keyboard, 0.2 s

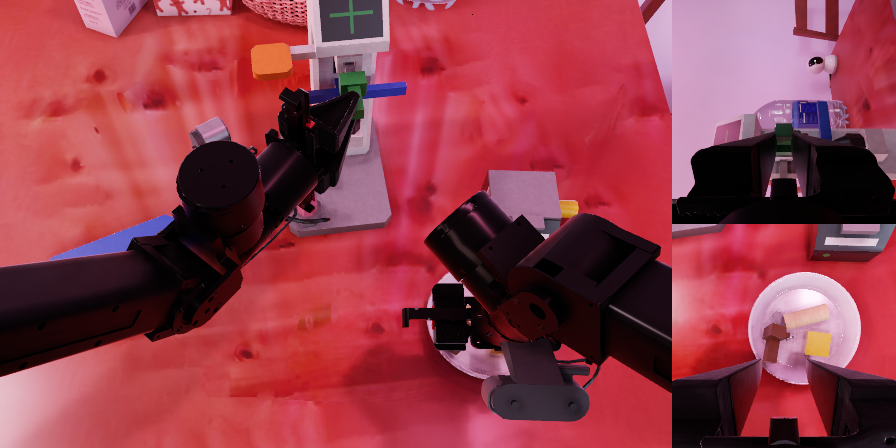R 146 613 226, 0 97 25, 100 1 -1, 40. L 14 493 404, 60 0 80, 0 100 0, 14. Camera 711, 0 88 48, 100 0 0

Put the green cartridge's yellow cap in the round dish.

L> w3 x14
